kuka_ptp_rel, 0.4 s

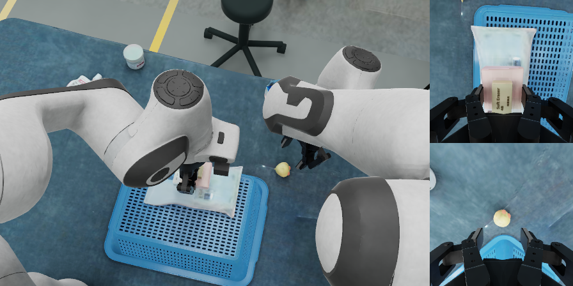R joints -10 11 18 -139 11 142 -1, 451 -154 101, -15 16 -97, -71 -70 -1, 52. L joints -36 -19 3 -159 1 141 6, 319 46 186, 1 -1 -100, -100 -9 -1, 48. Camera 18 -76 1033, 40 10 -91, 24 -97 0

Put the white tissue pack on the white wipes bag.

R: PTP_REL {A1 0.02, A2 0.00, A3 -0.05, A4 0.00, A5 0.00, A6 0.00, A7 0.00}
L: PTP_REL {A1 -0.36, A2 0.04, A3 0.41, A4 0.05, A5 0.19, A6 -0.03, A7 -0.11}
L: GRIP(8.3)
